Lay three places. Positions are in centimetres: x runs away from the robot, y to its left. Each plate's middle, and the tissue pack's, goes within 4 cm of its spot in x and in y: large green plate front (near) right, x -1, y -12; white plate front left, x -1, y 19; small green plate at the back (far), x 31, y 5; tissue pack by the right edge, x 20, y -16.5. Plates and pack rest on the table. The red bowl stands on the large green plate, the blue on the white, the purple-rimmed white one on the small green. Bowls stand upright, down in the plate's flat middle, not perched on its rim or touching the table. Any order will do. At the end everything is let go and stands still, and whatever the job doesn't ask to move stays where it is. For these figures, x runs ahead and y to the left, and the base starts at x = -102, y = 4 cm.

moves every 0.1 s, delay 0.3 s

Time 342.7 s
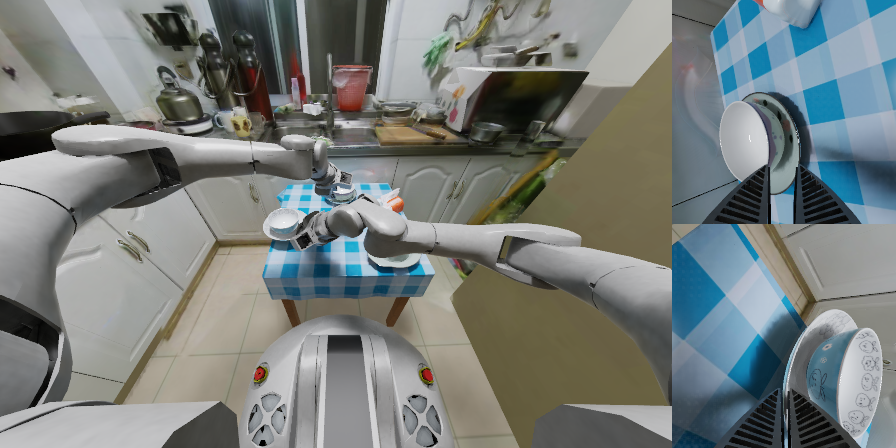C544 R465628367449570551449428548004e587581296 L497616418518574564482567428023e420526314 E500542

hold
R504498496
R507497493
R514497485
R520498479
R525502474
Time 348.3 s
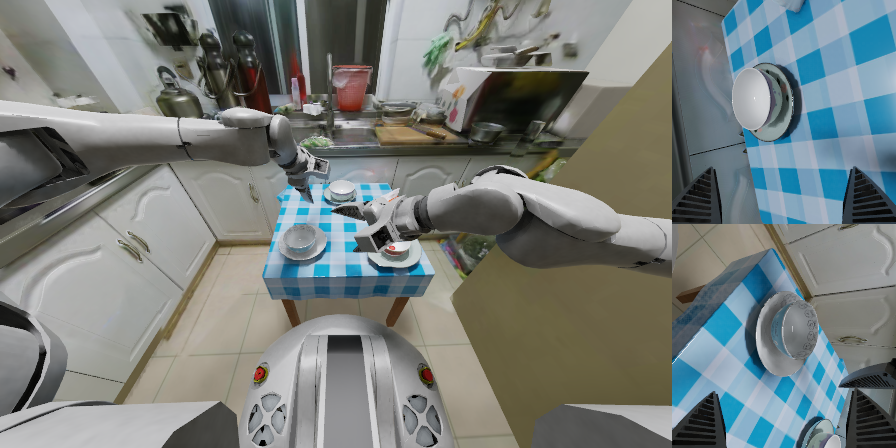C544 R504600343449569552451427547118e625560269 L478600406518574565482567428119e401516302 E500542

R503497500
R500497500e499503500
R499497499e498505501
R499502497
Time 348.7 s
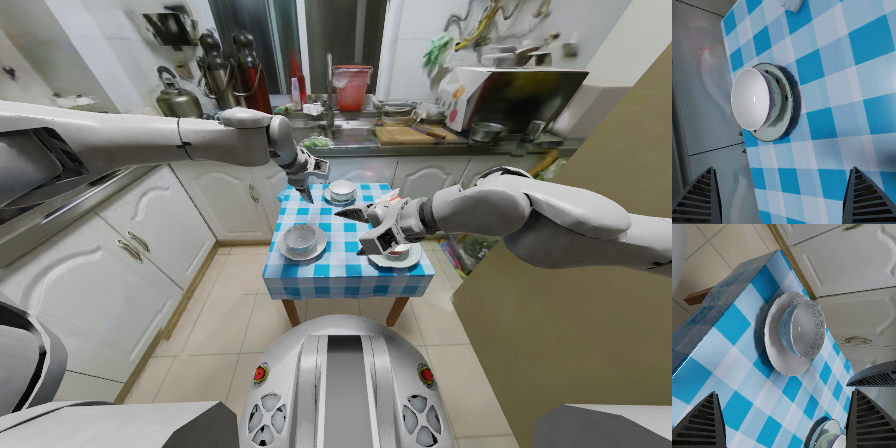C544 R507601343449569551450428548118e626559266 L478600406518574565482567428119e400516302 E500542

hold
R499498500
hold
hold
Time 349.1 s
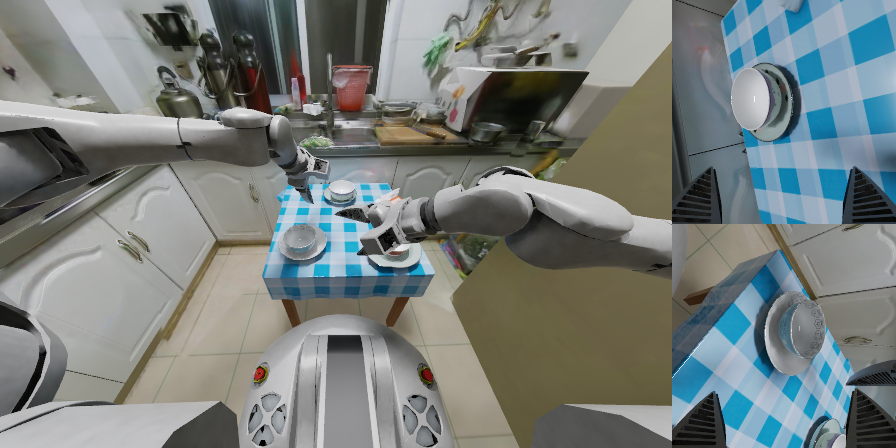C544 R507600343449569551450428548118e626559266 L478600406518574565482567428119e400516302 E500542

hold
hold
hold
hold
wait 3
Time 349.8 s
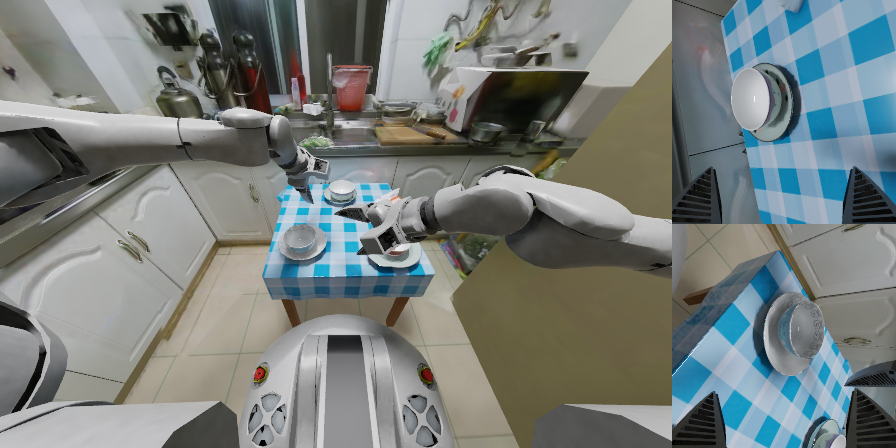C544 R506600343449569551450428548118e626559266 L478600406518574565482567428119e400516302 E500542

hold
hold
hold
hold
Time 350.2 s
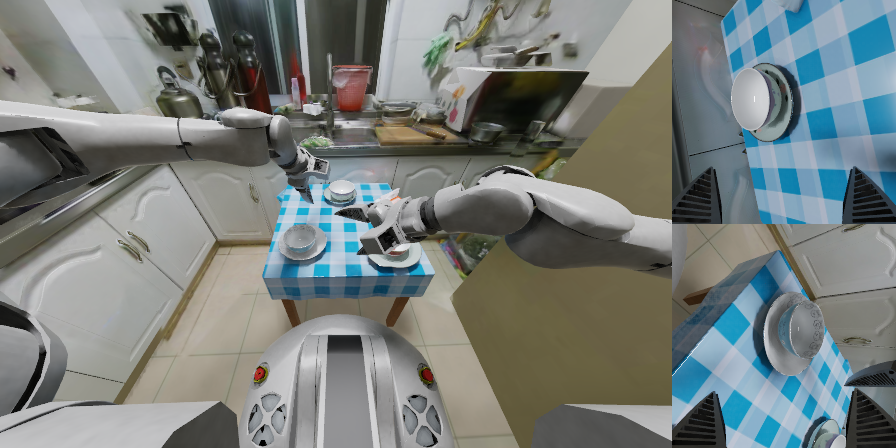C544 R506600343449569551450428548118e626559266 L478600406518574565482567428119e400516302 E500542

hold
hold
hold
hold
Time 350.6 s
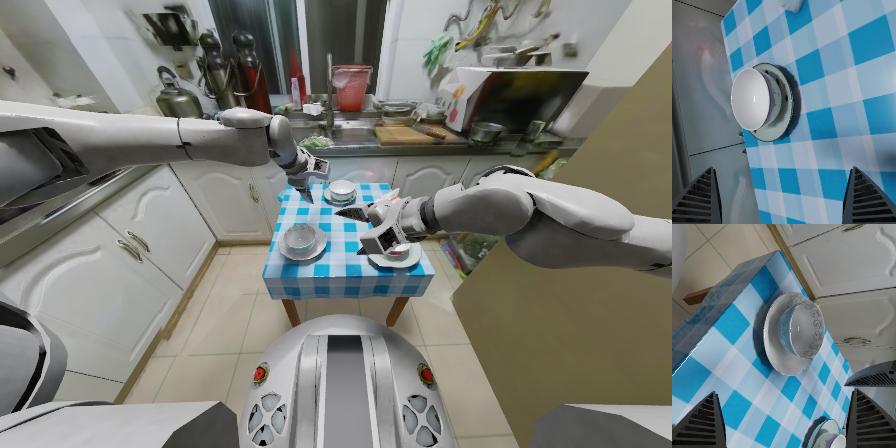C544 R506600343449569551450428548118e626559266 L478600406518574565482567428119e400516302 E500542

done
